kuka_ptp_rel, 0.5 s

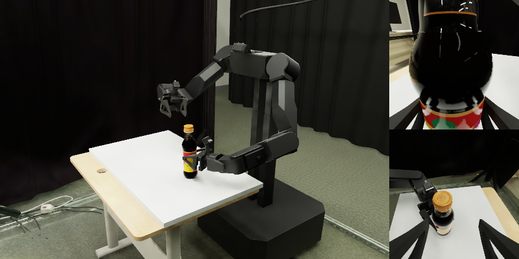R joints -54 12 42 -77 -56 38 52, 514 82 270, 20 88 -44, 98 -19 7, 67. L joints 28 -27 -18 60 19 -63 13, 504 155 98, 42 -91 -2, -91 -42 1, 63. Camera 1218 1257 700, -53 -78 -34, -83 56 0

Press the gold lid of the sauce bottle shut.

R: PTP_REL {A1 4.79, A2 6.67, A3 -3.06, A4 -9.11, A5 -3.30, A6 -4.18, A7 2.61}
R: GRIP(66.2)
L: PTP_REL {A1 0.92, A2 -0.65, A3 0.71, A4 4.81, A5 10.33, A6 3.09, A7 -20.45}
L: GRIP(21.5)
